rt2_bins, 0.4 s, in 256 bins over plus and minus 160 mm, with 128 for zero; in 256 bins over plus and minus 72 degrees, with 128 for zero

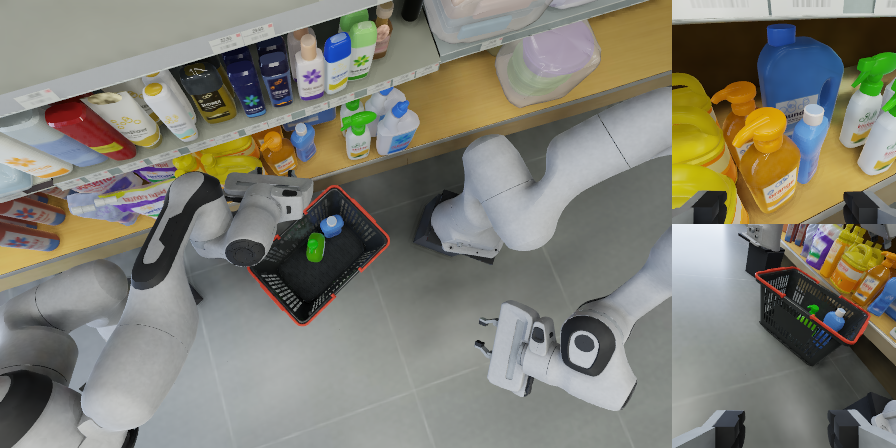R -297 -390 165, 47 57 -67, 88 -36 31, 45. L 205 6 231, 73 -25 -64, -33 -94 0, 67. Camera -106 -70 1062, 18 -5 -98, -25 -97 0

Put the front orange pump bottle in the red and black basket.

0 128 128 128 128 128 128 108 159 130 138 126 126 128 38
